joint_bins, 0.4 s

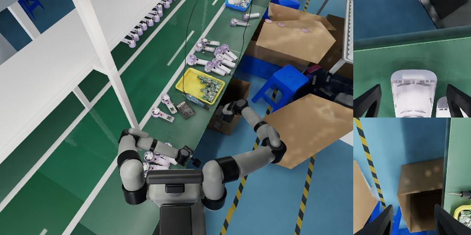R joints -66 65 -68 -91 -28 -35 -61, 438 -300 185, 8 -5 -100, 56 83 1, 42. L joints -55 11 -103 -112 -21 68 -57, 243 -50 33, 7 9 -99, -80 59 0, 67. Camera -134 -6 1245, 49 -1 -87, -2 -100 0

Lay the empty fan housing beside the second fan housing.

128 128 128 128 128 128 128 121 130 127 127 131 127 127 129 191
